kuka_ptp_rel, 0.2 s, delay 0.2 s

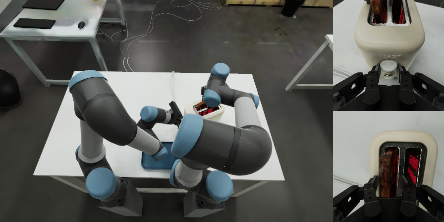R joints -199 -91 123 -125 -86 45, 463 -250 183, 8 4 -100, -89 -45 -9, 44. L joints -235 -70 141 -205 -97 7, 380 -117 125, 29 -65 -71, -91 -41 1, 31. Camera -160 -27 1065, 54 1 -84, 2 -100 0

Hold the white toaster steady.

R: PTP_REL {A1 0.06, A2 0.05, A3 0.01, A4 -0.05, A5 0.00, A6 0.06}
R: GRIP(43.9)
L: PTP_REL {A1 0.01, A2 -0.09, A3 0.02, A4 0.16, A5 0.00, A6 0.01}
L: GRIP(16.8)
